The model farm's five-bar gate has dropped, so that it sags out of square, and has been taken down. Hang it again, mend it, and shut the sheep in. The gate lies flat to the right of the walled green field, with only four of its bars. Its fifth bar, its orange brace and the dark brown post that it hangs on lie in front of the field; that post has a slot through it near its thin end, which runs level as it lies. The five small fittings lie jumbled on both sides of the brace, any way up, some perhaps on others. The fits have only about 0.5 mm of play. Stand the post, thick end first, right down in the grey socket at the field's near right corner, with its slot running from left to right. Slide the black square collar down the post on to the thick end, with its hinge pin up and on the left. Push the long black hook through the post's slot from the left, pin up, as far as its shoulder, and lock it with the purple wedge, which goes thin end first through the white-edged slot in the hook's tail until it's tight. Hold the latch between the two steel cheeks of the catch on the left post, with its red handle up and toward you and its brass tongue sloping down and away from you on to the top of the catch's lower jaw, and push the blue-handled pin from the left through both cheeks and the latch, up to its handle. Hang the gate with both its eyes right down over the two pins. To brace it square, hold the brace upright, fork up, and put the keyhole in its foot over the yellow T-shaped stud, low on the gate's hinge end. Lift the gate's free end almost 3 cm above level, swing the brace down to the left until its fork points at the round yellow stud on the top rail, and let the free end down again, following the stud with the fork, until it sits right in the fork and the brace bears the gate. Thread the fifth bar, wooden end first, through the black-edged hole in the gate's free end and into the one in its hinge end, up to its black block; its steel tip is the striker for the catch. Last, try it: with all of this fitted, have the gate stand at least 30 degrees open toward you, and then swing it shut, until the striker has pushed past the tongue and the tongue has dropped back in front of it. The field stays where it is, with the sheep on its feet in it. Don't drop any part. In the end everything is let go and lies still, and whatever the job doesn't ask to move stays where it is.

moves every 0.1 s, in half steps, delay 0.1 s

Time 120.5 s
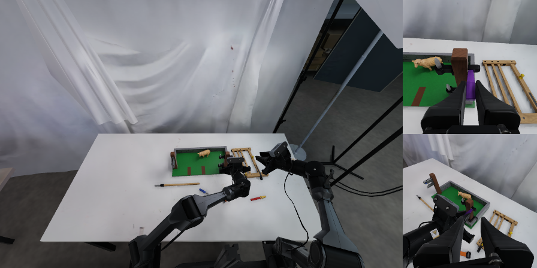C548 R560662363442550564573499568024 L536705382494549587600499507014

hold
hold
L502498509499498498490
L500498518
L500498518497498500490
L495498519
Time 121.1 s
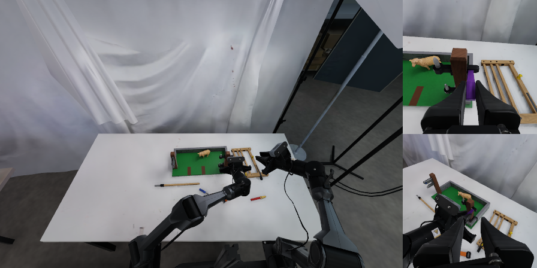C548 R560662363442550564573499568024 L537705383495550587600498507014

L494500518
L494500518
L494500518
L496500517
L497500518
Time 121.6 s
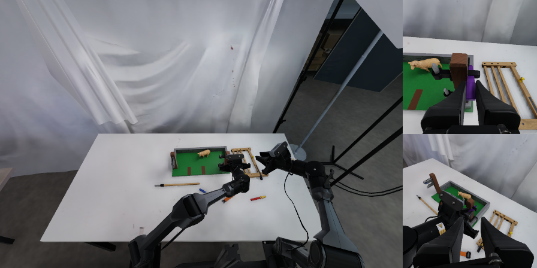C548 R560662363442550564573499568024 L537705386494551586600498508014

L496500517
L494500515
L493500514
L493500514
L493500514
